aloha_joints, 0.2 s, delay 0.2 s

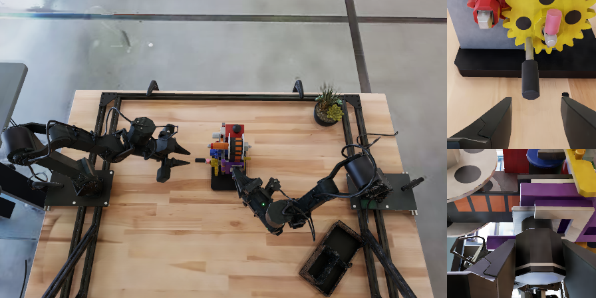R joints 20 124 49 76 73 88, 15 -18 134, 80 60 0, 0 0 -100, 26. L joints 30 80 16 31 26 16, 94 144 72, -1 -87 -50, -100 1 0, 29. Camera -300 14 1030, 41 1 -91, 1 -100 0
[0.526, 1.398, 0.271, 0.544, 0.454, 0.281, 0.37, 0.357, 2.160, 0.856, 1.331, 1.282, 1.544, 0.32]

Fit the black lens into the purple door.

[0.526, 1.398, 0.271, 0.544, 0.454, 0.281, 0.37, 0.355, 2.186, 0.850, 1.359, 1.273, 1.547, 0.00]
